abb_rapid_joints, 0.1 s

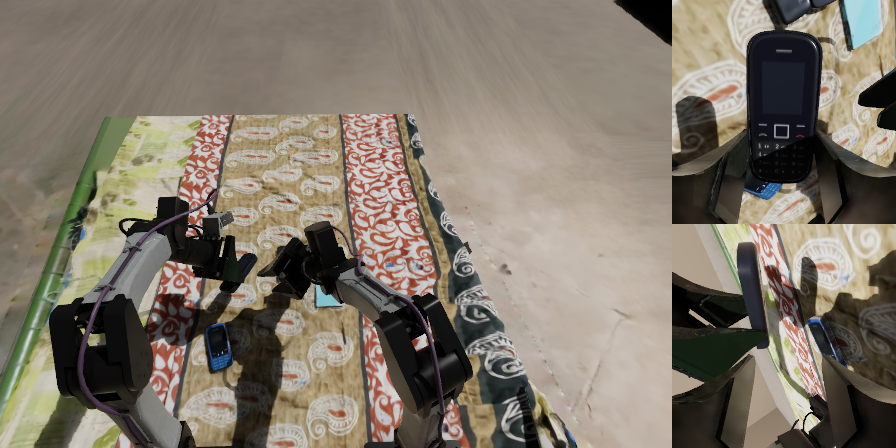R joints 27 103 65 -3 -30 69, 357 76 142, 36 74 -56, -28 -49 -83, 55. L joints 5 105 83 -52 35 16, 374 171 130, 28 -55 -79, -36 -82 45, 52. Camera -59 -61 881, 62 -2 -79, -2 -100 1
T_ROB_R: MoveAbsJ [26.5,103.0,65.0,-2.7,-30.3,68.7], vmax, fine, tool0;
T_ROB_R: g_MoveTo 54.6;
T_ROB_L: MoveAbsJ [4.8,105.1,83.1,-51.7,35.3,16.2], vmax, fine, tool0;
T_ROB_L: g_MoveTo 51.7;

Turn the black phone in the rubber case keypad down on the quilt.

T_ROB_R: MoveAbsJ [28.1,106.4,68.6,2.3,-28.5,71.1], vmax, fine, tool0;
T_ROB_R: g_MoveTo 53.7;
T_ROB_L: MoveAbsJ [4.7,104.6,82.5,-52.7,37.6,17.2], vmax, fine, tool0;
T_ROB_L: g_MoveTo 11.3;
